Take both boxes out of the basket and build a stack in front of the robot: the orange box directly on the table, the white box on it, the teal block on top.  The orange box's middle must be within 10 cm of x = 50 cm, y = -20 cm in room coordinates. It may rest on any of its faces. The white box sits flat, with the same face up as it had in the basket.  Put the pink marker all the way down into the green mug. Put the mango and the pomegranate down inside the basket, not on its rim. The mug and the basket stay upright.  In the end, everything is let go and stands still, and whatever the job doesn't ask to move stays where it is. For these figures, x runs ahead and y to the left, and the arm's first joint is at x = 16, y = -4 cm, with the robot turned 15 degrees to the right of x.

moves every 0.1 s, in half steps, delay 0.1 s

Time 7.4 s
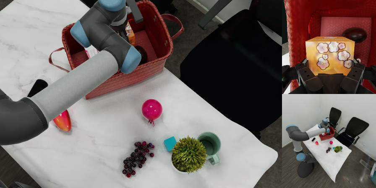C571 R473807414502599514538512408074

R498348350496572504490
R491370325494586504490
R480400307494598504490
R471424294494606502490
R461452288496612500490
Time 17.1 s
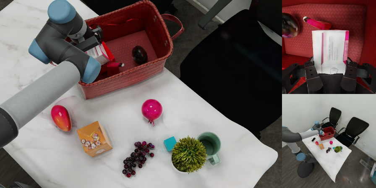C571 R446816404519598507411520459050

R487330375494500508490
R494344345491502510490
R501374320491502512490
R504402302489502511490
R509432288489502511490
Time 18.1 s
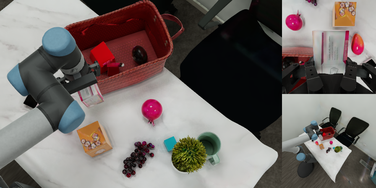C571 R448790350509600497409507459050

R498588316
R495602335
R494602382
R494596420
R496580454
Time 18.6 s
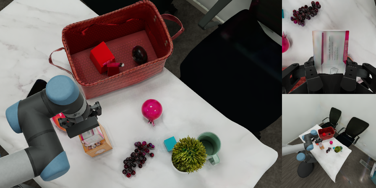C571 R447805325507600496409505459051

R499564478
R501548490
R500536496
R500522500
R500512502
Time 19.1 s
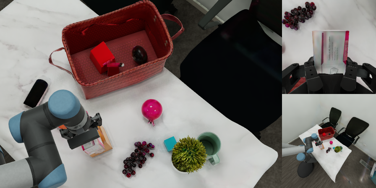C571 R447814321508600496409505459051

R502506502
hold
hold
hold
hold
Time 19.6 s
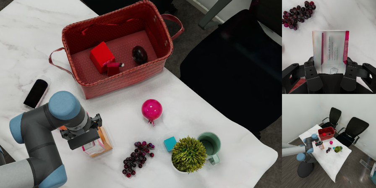C571 R447815322508600497409506459051

hold
hold
hold
R500498500500500500527
R500498500500500500527
R500498500500500500527
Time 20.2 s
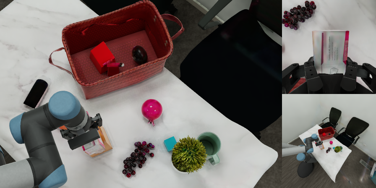C571 R447814322508600497409506459051

R500496500500500500527
R498472502500500500520
R494448502500500500506
R475424519498500500500
R456408534496498500500
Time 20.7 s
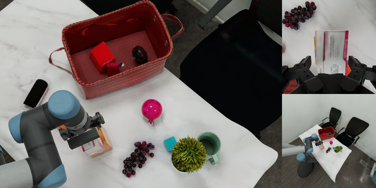C571 R447811322508600497409506459078

R421424560492494498500
R392444582488490497500
R371494595484484495500
R360536603480480495500
R369588599478480495500
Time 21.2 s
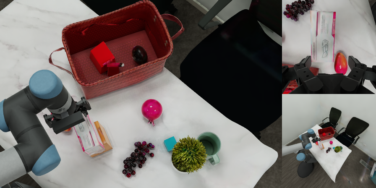C571 R433803333509599492411504454078

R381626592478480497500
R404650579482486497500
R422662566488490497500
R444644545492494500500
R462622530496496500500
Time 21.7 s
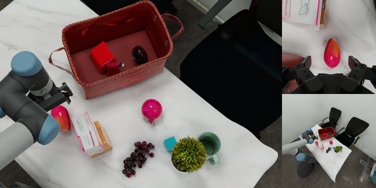C571 R418822345512598484415501447078

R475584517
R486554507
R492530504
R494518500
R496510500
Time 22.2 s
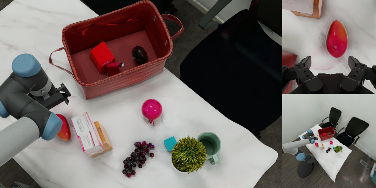C571 R415832348512598483416501446078

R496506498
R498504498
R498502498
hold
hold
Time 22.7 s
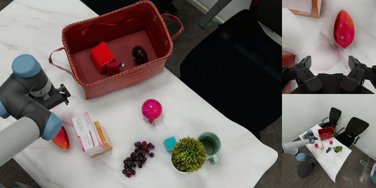C571 R415833347512598483416501446078

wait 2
R498500470498498498500
R495500440498494496500
R492504415496492496500
R493506402496490496500
R497520408496492496500
R500534416498494496500
R505552436
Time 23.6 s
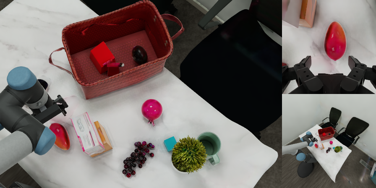C571 R414835334514597481418501443078

R509566452
R510566466
R511564477
R511554485
R509546488
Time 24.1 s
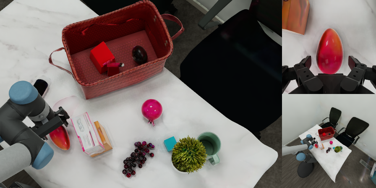C571 R415844328516597481419502442078

R506532492
R504520494
R504512496
R504506498
R502502500500500500460
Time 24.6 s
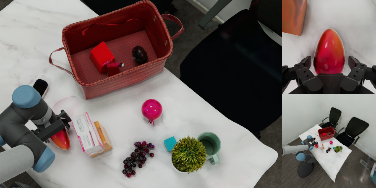C571 R415848327516597482419502442078

R502500500500500500460
R502500500500500500460
R502500500500500500460
R502500500500500500460
R500500500500500500460
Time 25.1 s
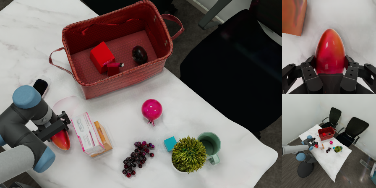C571 R416848327516597482419502442057

R500500500500500500460
R500500500500500500460
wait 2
R496472508
R491444514
R490400540
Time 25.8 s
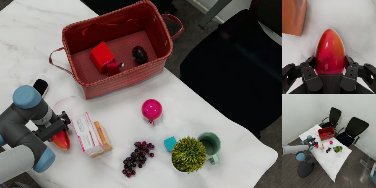C571 R415847328516597481419502442057

R491362562
R501340590500504500490
R510326611502508500490
R525326626502514502490
R539328634504520502490
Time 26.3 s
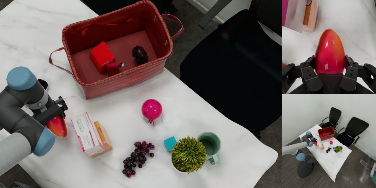C571 R416826339515597481417502444057

R557340643504526502490
R570350650504530502490
R586374659504534502490
R597396667504536502490
R609432674504538502490
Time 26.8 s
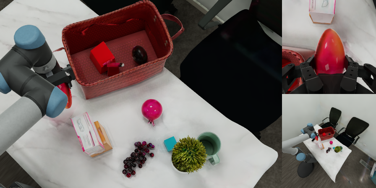C571 R426804361511598481410501456057

R617464678504540502490
R623502675504540502490
R627532673504542502490
R628562663502540504490
R628584657502538504490
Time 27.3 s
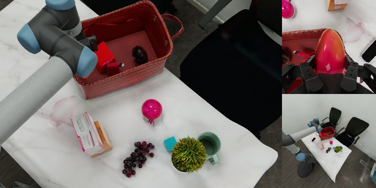C571 R444802388506598481403501476057

R626602649502534504490
R625616641502532502490
R621628633500526502490
R620638626500522502490
R604642608500516500490
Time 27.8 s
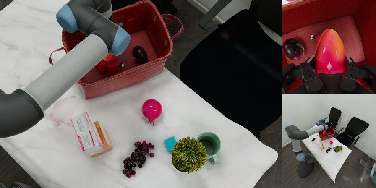C571 R463819409501598480400499492057

R591646591500512500490
R565632559500506500490
R544616534
R525592515
R514572505
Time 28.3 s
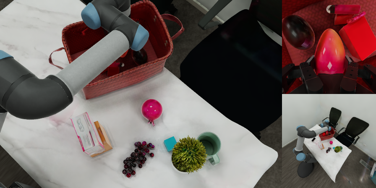C571 R474839419500598480400499496057

R508552498
R502540496
R500526496
R500516498
R500510498
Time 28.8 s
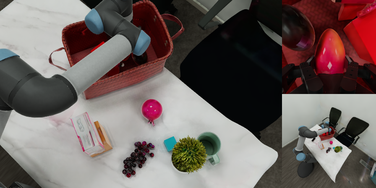C571 R475845419500598480400499497057

R500506500
R500504500
hold
hold
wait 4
R500500500500500500517
